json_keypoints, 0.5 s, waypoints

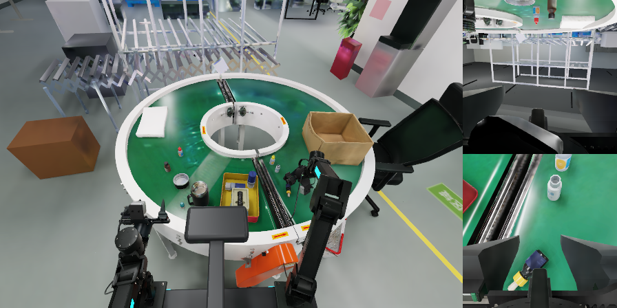R 500 -334 65, 44 36 -82, 55 -83 -7, 51. L 266 268 199, 100 1 -6, -1 100 -1, 82. Camera -124 -8 870, 69 -3 -72, -1 -100 3
{"right": {"points": [447.1, -377.9, 163.7, 480.2, -304.9, 67.7, 519.3, -363.8, 62.5]}, "left": {"points": [146.6, 266.4, 206.0, 265.7, 318.9, 198.3, 267.0, 216.8, 199.7]}}

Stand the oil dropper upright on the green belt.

{"right": {"points": [377.5, -348.5, 156.2, 444.6, -305.4, 59.6, 451.7, -376.6, 59.3]}, "left": {"points": [146.5, 266.7, 205.9, 265.7, 319.6, 198.2, 266.9, 216.2, 199.6]}}
